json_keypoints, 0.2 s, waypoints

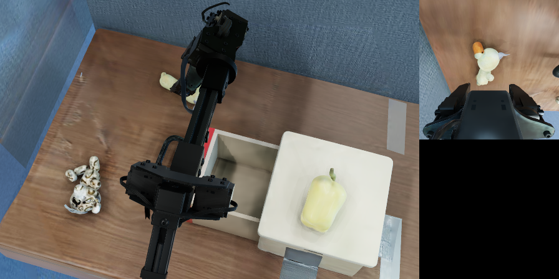R 480 112 68, -1 42 -91, -100 -8 -2, 50. Camera 67 -74 776, 41 14 -90, 33 -94 0
{"arm": {"points": [481.5, 61.2, 176.7, 515.1, 114.3, 68.5, 444.9, 108.8, 67.0]}}

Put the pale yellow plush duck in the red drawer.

{"arm": {"points": [484.5, 47.9, 167.1, 519.5, 99.6, 58.5, 448.1, 97.2, 57.9]}}
